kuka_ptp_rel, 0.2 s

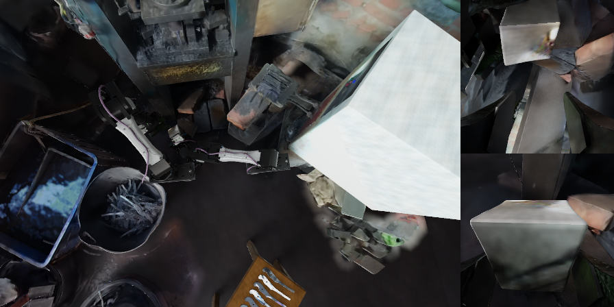R joints 74 205 123 75 46 -2, 271 254 160, 89 45 -8, 46 -88 12, 79. L joints 28 143 69 -29 17 -92, 308 297 280, -6 -37 -93, 84 48 -25, 57. Camera -92 -2 1323, 18 -6 -98, -10 -99 4

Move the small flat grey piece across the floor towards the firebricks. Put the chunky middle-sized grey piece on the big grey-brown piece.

R: GRIP(38.0)
L: PTP_REL {A1 3.76, A2 0.77, A3 2.08, A4 -2.01, A5 -2.14, A6 3.52}
L: GRIP(72.1)
